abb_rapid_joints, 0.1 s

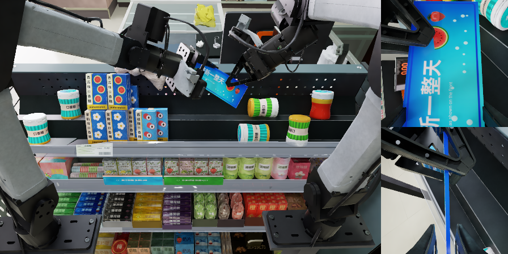R joints 7 88 71 -62 -46 -38, 280 -122 185, 4 73 -68, 78 -45 -44, 19. L joints -36 96 61 1 35 101, 314 -67 174, 21 -86 -46, -28 40 -87, 56. Camera -244 -3 551, 71 -3 -70, -3 -100 1
T_ROB_R: MoveAbsJ [7.2,87.8,70.7,-62.1,-46.1,-38.2], vmax, fine, tool0;
T_ROB_R: g_MoveTo 19.1;
T_ROB_L: MoveAbsJ [-35.9,96.2,60.8,1.2,35.0,100.8], vmax, fine, tool0;
T_ROB_L: g_MoveTo 56.3;

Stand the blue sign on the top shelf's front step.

T_ROB_R: MoveAbsJ [7.2,87.7,70.7,-62.0,-46.1,-38.0], vmax, fine, tool0;
T_ROB_R: g_MoveTo 11.5;
T_ROB_L: g_MoveTo 46.3;
